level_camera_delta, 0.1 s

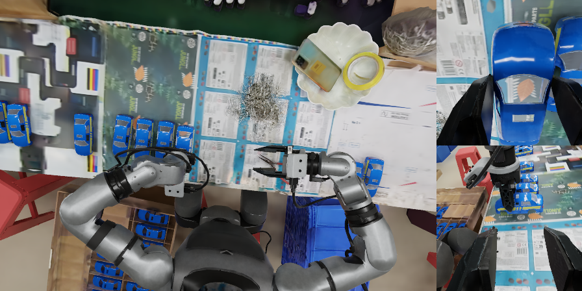R 94 608 -145, -95 32 0, 5 14 99, 39. L -100 729 -162, 2 100 -2, -99 2 13, 48. Camera 804, 0 98 -18, 100 0 0

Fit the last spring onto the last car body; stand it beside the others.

R501499501500500500501 L498515500500500503456
